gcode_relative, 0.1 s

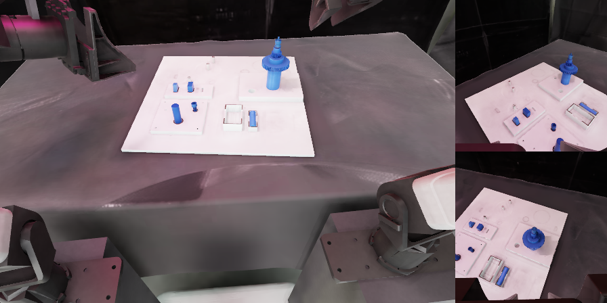R 269 -188 225, 72 20 -67, 26 -97 -1, 37. L 330 157 156, 59 -75 -29, -78 -62 2, 73. Camera -137 -2 393, 68 -5 -73, -10 -99 -3

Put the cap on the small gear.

T1 G91 G1 X0.0 Y0.0 Z0.0 A0.0 B0.0 C0.0 S36.3
T2 G91 G1 X0.0 Y0.0 Z0.0 A0.0 B0.0 C0.0 S74.0
